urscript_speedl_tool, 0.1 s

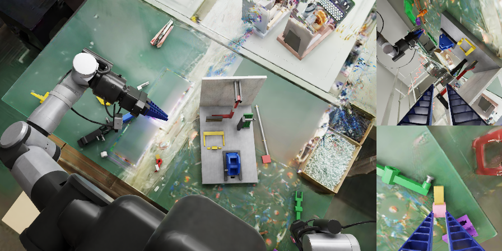R 365 1095 -86, 7 100 3, 39 0 -92, 22. L -75 914 293, 81 41 -41, -6 76 64, 24. Camera 1130, 0 96 28, 100 0 0

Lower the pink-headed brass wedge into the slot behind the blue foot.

speedl(in_tool([-0.030, -0.033, -0.089, -0.02, -0.22, 0.23]), a=5) # right
rq_move(255) # right
speedl(in_tool([0.004, -0.077, 0.118, 0.33, 0.20, 0.95]), a=5) # left
rq_move(181) # left
